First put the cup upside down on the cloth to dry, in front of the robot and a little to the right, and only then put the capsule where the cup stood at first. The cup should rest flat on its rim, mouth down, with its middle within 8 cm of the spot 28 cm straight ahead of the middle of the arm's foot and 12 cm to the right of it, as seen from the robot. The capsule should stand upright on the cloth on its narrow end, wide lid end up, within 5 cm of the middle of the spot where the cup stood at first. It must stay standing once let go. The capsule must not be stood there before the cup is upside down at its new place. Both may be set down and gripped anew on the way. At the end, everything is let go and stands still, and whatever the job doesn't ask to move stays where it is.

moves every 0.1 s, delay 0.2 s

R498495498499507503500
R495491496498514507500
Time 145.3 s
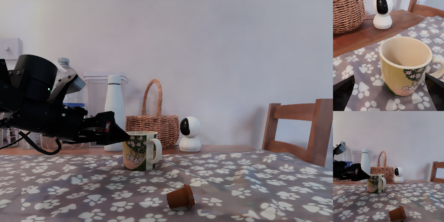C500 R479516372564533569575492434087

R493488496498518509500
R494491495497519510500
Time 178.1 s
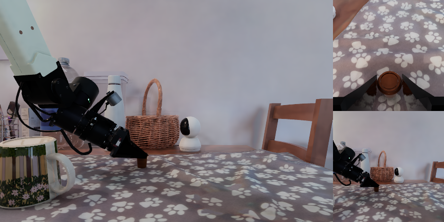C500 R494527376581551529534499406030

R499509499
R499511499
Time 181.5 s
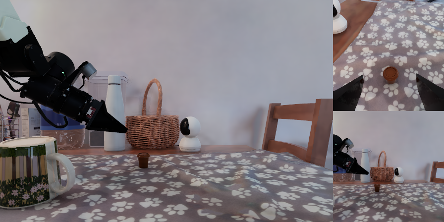C500 R483512373583548529533500406065

hold
hold
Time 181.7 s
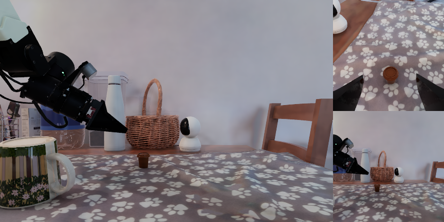C500 R483512373583548529533500406065

hold
hold
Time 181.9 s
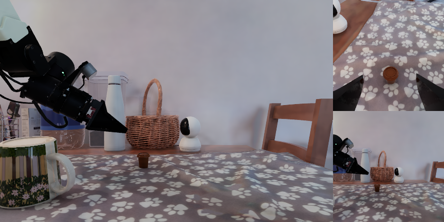C500 R483512373583548529533500406065

done
